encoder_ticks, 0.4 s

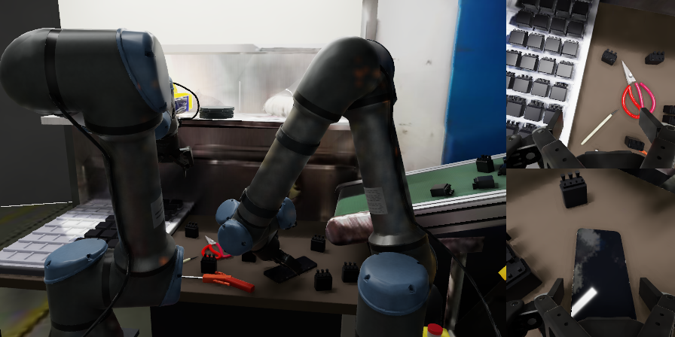R joints -22 -107 -134 -49 48 118, 415 -105 15, 52 -49 -70, -69 -72 0, 88. L joints -77 -71 -125 -51 90 -2, 454 265 265, 39 8 -92, 23 -97 1, 87. Camera -664 -136 572, 96 12 -23, 13 -99 0
1792,835,522,1485,2594,3395,88,1170,1240,630,1468,3070,2028,87

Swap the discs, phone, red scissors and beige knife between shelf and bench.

1786,825,524,1489,2593,3394,60,1170,1240,630,1468,3070,2028,88
